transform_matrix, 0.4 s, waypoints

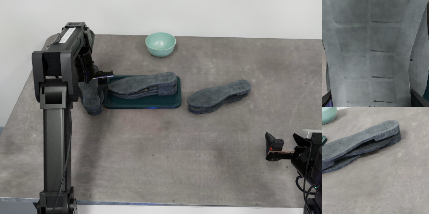R 235 -255 116, 93 26 -26, 19 -94 -29, 88. L 466 318 41, 0 0 -100, 22 -98 0, 52. Camera -318 63 822, 68 1 -73, 2 -100 0
right matrix: 0.319 0.187 0.929 0.235 -0.217 -0.940 0.264 -0.255 0.923 -0.286 -0.259 0.116; gripper: 0.088
left matrix: 0.976 0.217 -0.001 0.466 0.217 -0.976 0.003 0.318 -0.001 -0.003 -1.000 0.041; gripper: 0.052

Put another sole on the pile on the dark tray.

right matrix: 0.319 0.187 0.929 0.235 -0.218 -0.940 0.264 -0.255 0.922 -0.286 -0.259 0.116
left matrix: 0.942 0.333 0.032 0.470 0.333 -0.943 0.000 0.304 0.030 0.011 -0.999 0.092; gripper: 0.012
